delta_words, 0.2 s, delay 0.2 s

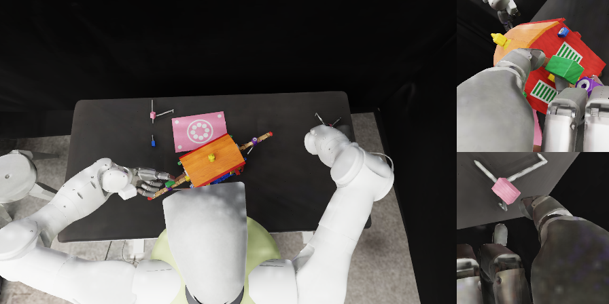R 431 1132 504, -1 85 52, -98 -11 16, 28, tips -41 -74 199, -38 -108 198, -20 -74 103, 1 -77 96, 20 -84 87. L -181 1070 272, 98 5 -21, -4 100 7, 21, tips -44 78 197, -41 106 197, -20 74 102, 0 76 96, 18 82 86. Camera 1217, 1 94 33, 100 -1 0

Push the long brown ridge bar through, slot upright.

R right 0 tipaway 0 open 1t500500500m500500500 L left 5 near 5 tipaway 0 open 1t500501500i500500500m500500500
